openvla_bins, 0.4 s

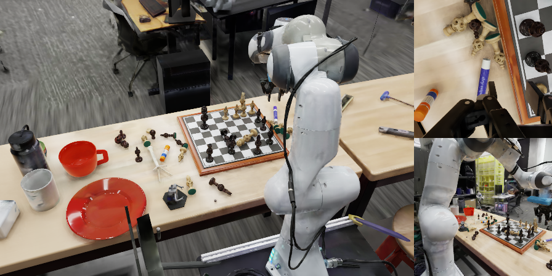R 282 -166 1491, 0 76 65, -100 3 -4, 40. Camera 965, 0 -77 -64

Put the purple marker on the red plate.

141 123 150 128 138 137 114
